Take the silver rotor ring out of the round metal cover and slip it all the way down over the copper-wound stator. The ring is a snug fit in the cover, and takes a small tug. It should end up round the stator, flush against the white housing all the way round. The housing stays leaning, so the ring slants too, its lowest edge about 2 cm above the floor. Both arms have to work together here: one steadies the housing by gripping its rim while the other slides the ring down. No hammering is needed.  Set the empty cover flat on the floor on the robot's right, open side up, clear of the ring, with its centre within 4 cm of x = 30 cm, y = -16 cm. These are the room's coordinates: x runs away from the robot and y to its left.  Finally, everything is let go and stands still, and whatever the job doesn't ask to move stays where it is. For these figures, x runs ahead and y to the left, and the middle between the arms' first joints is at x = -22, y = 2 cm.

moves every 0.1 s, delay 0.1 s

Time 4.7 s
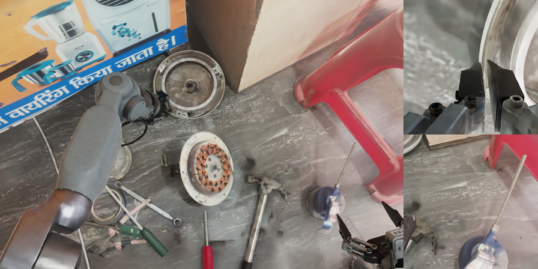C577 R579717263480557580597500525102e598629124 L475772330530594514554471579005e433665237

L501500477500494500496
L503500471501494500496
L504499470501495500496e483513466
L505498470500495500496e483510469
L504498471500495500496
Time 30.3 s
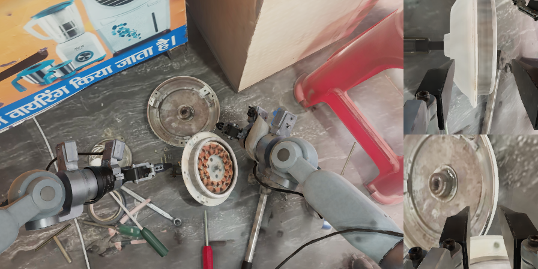C577 R508761318454578543578558478022e591660221 L474732285571565527568426500044e370633209

R510510507498501497500 L479500494499499503500
R511508506499502497500 L482503497500499503500
R512508503499502497500 L483504496499499503500
R513508501499502498500 L482504497499499504500
R513507501 L481504497500499504500
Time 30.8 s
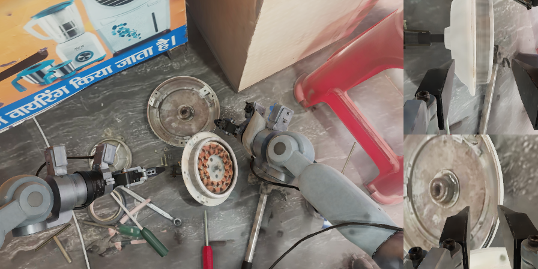C577 R507761320454578542579558478022e588660223 L471728283571565526567426500044e367628207

R513507501499502498500 L483504497500499503500
R513507500499502497500 L482504497499499503500
R513507500499502497500 L483505498499499503500
R512507500 L485506499499499503500
R513508500 L487508499499499503500
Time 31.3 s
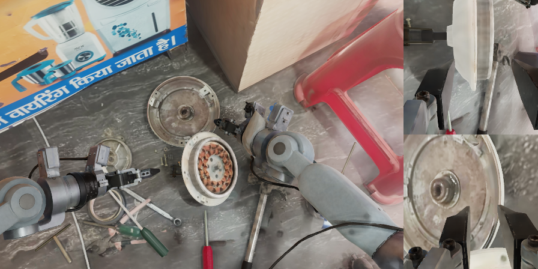C577 R506761320454578542579558478022e588660223 L468726282571565526567426500044e365626206

R513508500 L487508499500499503500
R510506500 L487508499500499504500
R510505500 L486509500499499504500
R510505500 L487508500499499503500
R507504500 L487508501500499503500
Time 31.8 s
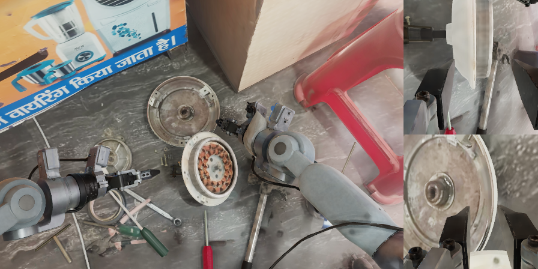C577 R508762320456579542579557477022e588660223 L469726281571565526567426500044e365625206

R506504500 L486509501500499504500
R505503500 L486510501499499504500
R505503500 L486509501499499504500
R505503500 L486509501500499503500
R504503500 L486509501500499503500
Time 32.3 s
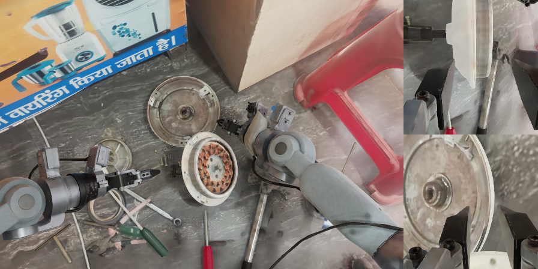C577 R509762320456579542579556477022e589660223 L469726282572565526567426500044e365625206

R504503500 L486510501499498504500
R505503500 L486510500499498504500
R505503500 L487509500500499503500
R505503500 L487508500500499503500
R503502500 L486509500499499504500
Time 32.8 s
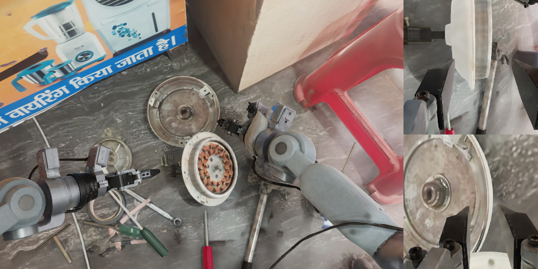C577 R509763321456579542579556477022e589660223 L469726282572565526567426500044e365625206

R502501500 L486510500499499504500
L487509501499499503500
L487508501500499503500
L486509501500499503500
L486509501499499504500
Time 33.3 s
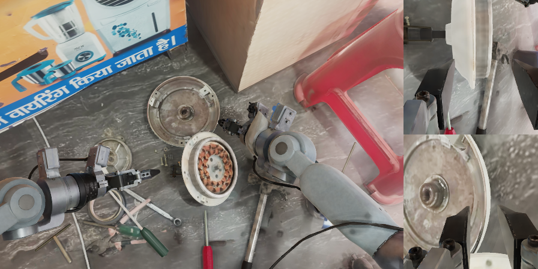C577 R509763321456580542579556476022e589660223 L469726282572565526567426500044e365625206

L486510500499499504500
L487509501500499503500
L487509501500499503500
L486510501499498504500
L486510500499498504500
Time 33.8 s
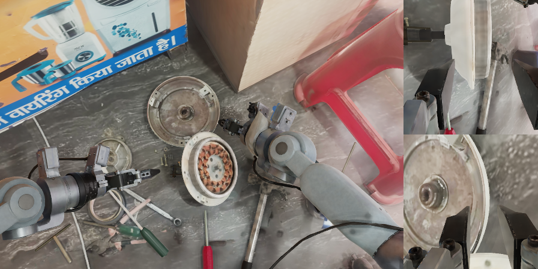C577 R510763321457580542579556476022e589660223 L468726282572565526567426499044e365625206

L487509500499499503500
L488508500500499503500
L487509500500499504500
L487509500499499504500
L487509500499499503500
